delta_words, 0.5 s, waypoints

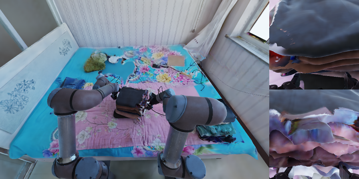R 97 905 649, -58 79 19, 31 0 95, 88. L -163 910 754, 59 79 -18, -30 0 -95, 88. Camera 985, -1 72 69, 100 2 0

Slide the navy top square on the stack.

R left 8 up 2 near 43 cw 10 L right 18 away 1 cw 10
